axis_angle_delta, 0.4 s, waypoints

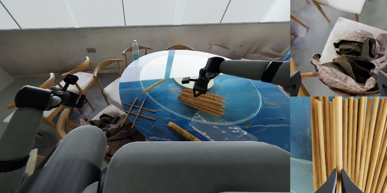R 501 -266 104, 0 -1 -100, 90 -44 0, 5. L 419 420 164, 65 4 -76, -18 -96 -21, 89. Base. Camera 61 60 549, 70 0 -72, 0 -100 0

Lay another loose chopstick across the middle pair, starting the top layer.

right position: -0.4 9.8 -0.2; rotation: 0.04 0.08 1.00 2.1; gripper: 0.0
left position: 0.0 0.0 0.0
base: 0.0 0.0 -0.1
